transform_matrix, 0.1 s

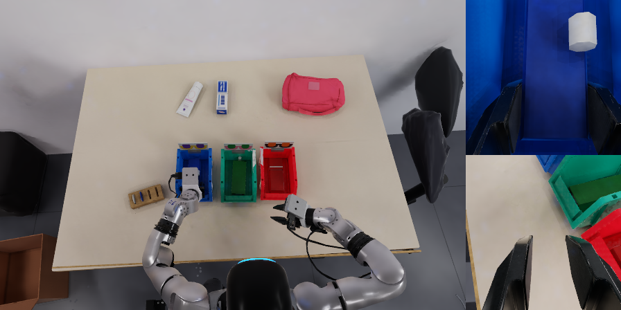R 250 -87 125, 23 81 -54, 95 -30 -5, 27. L 375 173 20, 64 3 -77, 4 -100 -1, 43. Camera 33 38 1035, 41 0 -91, 0 -100 0
right matrix: 0.203 0.952 0.227 0.250 0.499 -0.300 0.813 -0.087 0.843 -0.052 -0.536 0.125; gripper: 0.027
left matrix: 0.770 0.037 0.637 0.375 0.021 -0.999 0.033 0.173 0.638 -0.012 -0.770 0.020; gripper: 0.043

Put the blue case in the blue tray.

right matrix: 0.202 0.953 0.227 0.250 0.499 -0.300 0.813 -0.087 0.843 -0.051 -0.535 0.125
left matrix: 0.772 0.029 0.635 0.374 0.016 -1.000 0.026 0.170 0.635 -0.010 -0.772 0.018; gripper: 0.000
